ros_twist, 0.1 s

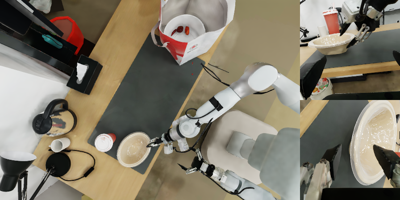R 584 248 73, 38 65 -65, 58 38 72, 49. L 412 215 98, 100 -3 -5, -4 -100 -8, 98. Camera 673 62 1063, 3 -5 -100, -90 -44 0

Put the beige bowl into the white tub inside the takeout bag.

right_twist: {linear: {x: 0.031, y: 0.001, z: -0.021}, angular: {x: -0.06, y: 0.01, z: -0.21}}
right_gripper: {position: 0.050}
left_twist: {linear: {x: 0.000, y: 0.000, z: 0.000}, angular: {x: 0.00, y: 0.00, z: 0.00}}
left_gripper: {position: 0.098}
